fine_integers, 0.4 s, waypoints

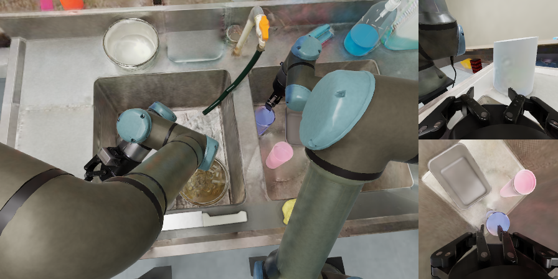R 601 -253 194, -6 8 -99, -70 71 10, 37. L 293 337 345, -60 71 -37, 79 60 -14, 88. Camera 163 59 1175, 31 -7 -95, -10 -99 4
60092,-25301,19407,11776,-28787,-1558,3685,29304,33660,34477,-9663,-17273,-4740,8760

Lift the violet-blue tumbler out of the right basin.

60372,-26001,16707,11817,-28737,-1293,3640,29315,33676,34466,-9712,-17233,-4757,8757
